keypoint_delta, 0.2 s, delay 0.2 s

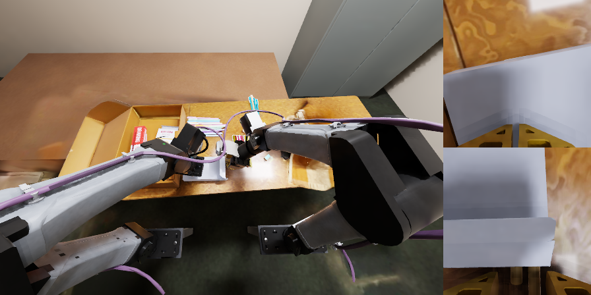R 35 544 222, -55 83 -2, -1 2 100, 27. L -101 524 188, 6 96 26, 99 -2 -16, 0. Camera 565, 1 89 46, 100 -1 0

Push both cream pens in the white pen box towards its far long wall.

R520500496498500513503500504 L498510497493502494493502494
